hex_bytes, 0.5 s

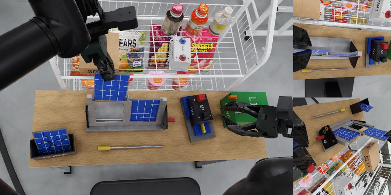R 360 754 213, -73 62 29, 38 1 93, 30. L 1 712 304, 36 90 -23, 7 -28 -96, 6. Camera 854, 13 94 32, 99 -14 0

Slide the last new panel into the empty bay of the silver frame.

800800800800800800A927B181183C80A8617F1FFF
